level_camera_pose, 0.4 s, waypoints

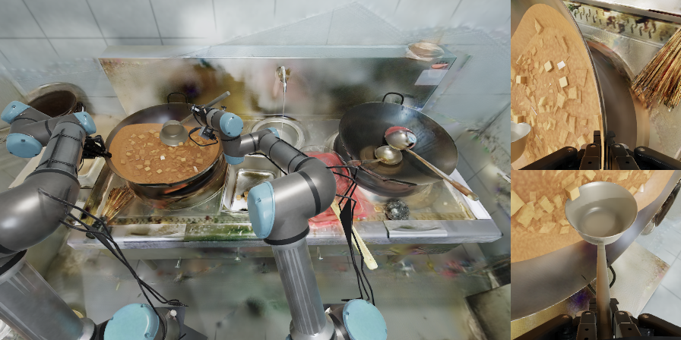R -252 635 851, -58 36 73, -67 -72 -17, 16. L -616 720 667, 43 88 22, -80 48 -36, 8. Camera 965, 0 77 63, 100 0 0
R437659463442536573433428483016 L346680417543588522420548464008

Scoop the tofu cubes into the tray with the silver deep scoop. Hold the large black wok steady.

R444658445437536569435427478000 L346680417543588522420548464000
